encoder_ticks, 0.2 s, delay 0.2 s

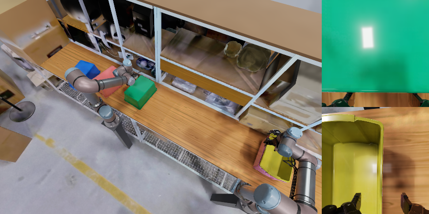R joints 82 -100 114 -104 -95 -4, 419 -646 224, 0 -9 -100, 5 99 -9, 68. L joints 77 -92 124 -122 -90 -98, 435 736 121, 0 0 -100, -100 7 0, 88. Camera -303 -58 1479, 41 25 -88, 51 -86 0
2984,910,3347,862,969,2003,68,2924,997,3459,665,1019,931,88

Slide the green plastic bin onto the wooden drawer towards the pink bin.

2984,910,3347,862,969,2003,69,2869,995,3460,665,1019,911,88
